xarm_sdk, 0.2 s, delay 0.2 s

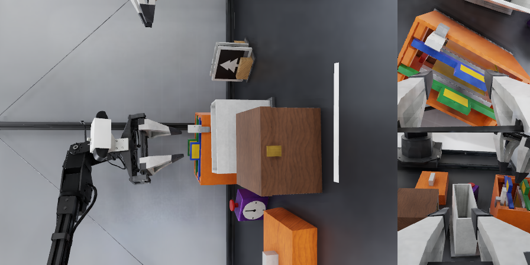R 185 -187 226, 2 100 -7, 100 -2 7, 20. L 292 40 170, -14 -10 -99, -38 92 -5, 48. Camera -297 11 227, 98 1 -17, -17 0 -98
right.set_servo_cartesian([185.1, -186.8, 225.8, 132.7, -84.3, 136.3])
right.set_gripper_position(280)
left.set_servo_cartesian([291.6, 39.8, 170.3, -177.3, -9.5, -158.1])
left.set_gripper_position(676)

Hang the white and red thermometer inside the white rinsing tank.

right.set_servo_cartesian([184.9, -186.6, 225.9, 132.6, -84.2, 136.3])
right.set_gripper_position(287)
left.set_servo_cartesian([286.4, 29.3, 179.2, -175.2, -14.8, -139.2])
left.set_gripper_position(673)
